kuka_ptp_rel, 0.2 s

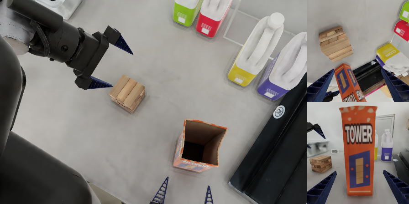R joints 34 -20 9 -67 6 -77 -74, 166 -271 110, 95 28 15, 28 -96 0, 103. L joints -27 47 -35 -124 52 63 -41, 340 29 162, 31 -54 -78, 89 -14 44, 103. Camera 113 -201 852, 26 14 -95, 48 -88 0

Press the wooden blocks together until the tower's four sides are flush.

R: PTP_REL {A1 0.01, A2 -0.05, A3 -0.02, A4 0.03, A5 -0.05, A6 -0.03, A7 0.10}
L: PTP_REL {A1 10.04, A2 2.27, A3 5.46, A4 -3.74, A5 2.27, A6 -6.76, A7 -3.91}
L: GRIP(103.4)
